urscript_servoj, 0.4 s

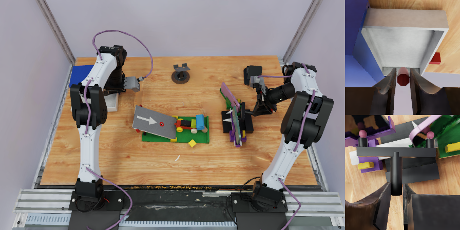R joints -19 116 94 -85 -43 -98, 339 -321 111, 1 71 -70, 96 -21 -19, 16. L joints -7 137 126 -80 -14 79, 460 324 88, 1 23 -97, -100 -7 -3, 15. Camera -196 -4 958, 52 2 -85, 1 -100 -2
servoj([-0.3240, 2.0243, 1.6423, -1.4759, -0.7540, -1.7102]) # right
rq_move(211) # right
servoj([-0.1216, 2.3825, 2.1940, -1.3944, -0.2372, 1.3706]) # left
rq_move(212) # left

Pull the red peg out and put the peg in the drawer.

rq_move(255) # right
servoj([-0.1241, 2.3892, 2.1730, -1.3998, -0.2533, 1.3673]) # left
rq_move(255) # left
